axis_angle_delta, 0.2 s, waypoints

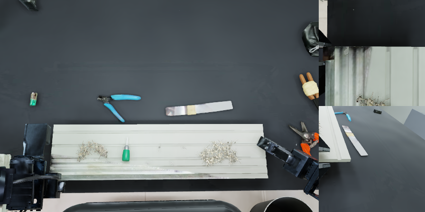R 292 -303 52, 59 61 -53, 1 -66 -75, 19. L 186 236 43, 1 1 -100, 1 -100 -1, 22. Camera 149 -4 863, 29 -3 -96, -1 -100 3

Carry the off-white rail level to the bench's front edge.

right position: -0.2 0.2 -2.2; rotation: 0.89 0.14 0.43 1.1; gripper: 0.0
left position: -0.3 -0.2 -2.4; rotation: -0.79 0.56 0.24 0.7; gripper: 0.0
